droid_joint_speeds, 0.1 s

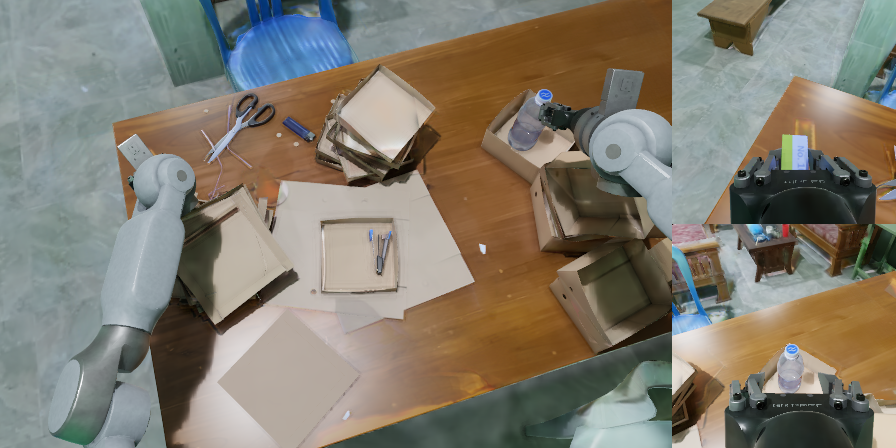R joints 49 33 -91 86 133 -27 42, 695 -420 289, 69 -17 -70, -24 -97 0, 65. L joints 12 -66 11 -46 -86 29 -55, 796 368 58, 57 34 -75, 57 -82 6, 31. Camera 153 37 1106, 41 -5 -91, -11 -99 0

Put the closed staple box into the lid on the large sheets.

[0.00, 0.00, 0.00, 0.00, 0.00, 0.00, 0.00, 0.36, -0.04, 0.13, -0.18, -0.54, -0.25, 0.25, -0.57, 1.00]
